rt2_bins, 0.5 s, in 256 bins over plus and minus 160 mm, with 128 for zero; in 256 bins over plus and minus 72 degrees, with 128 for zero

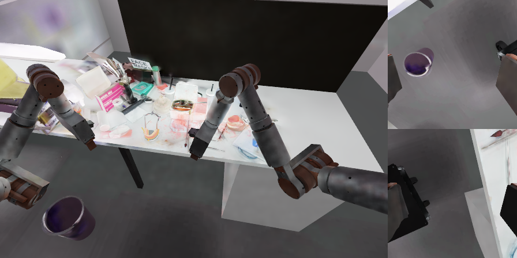R 545 -25 150, 10 22 -97, 90 -43 0, 72. L 600 407 118, 0 -1 -100, -60 -80 0, 72. Base. Head 0 47. Camera 153 -2 666, 68 0 -73, 0 -100 0

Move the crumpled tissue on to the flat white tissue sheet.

0 128 128 128 128 128 128 0 128 128 128 128 128 128 0 146 120 129 128 128
